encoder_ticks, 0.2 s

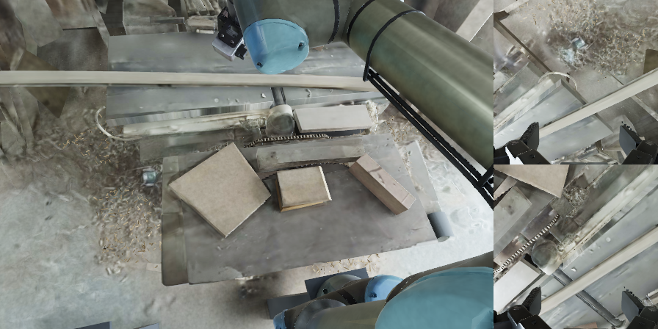R joints 98 -87 102 -121 -103 52, 552 -156 310, 29 -18 -94, 70 71 8, 88. L joints 95 -87 106 -130 -112 44, 567 389 312, 36 -34 -87, 67 74 -1, 88. Camera 66 1 799, 41 -17 -90, -19 -98 10
3160,1062,3205,676,877,2637,88,3127,1058,3254,571,773,2546,88

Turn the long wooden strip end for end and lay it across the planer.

3170,1082,3191,681,872,2668,88,3131,1078,3243,572,764,2571,88
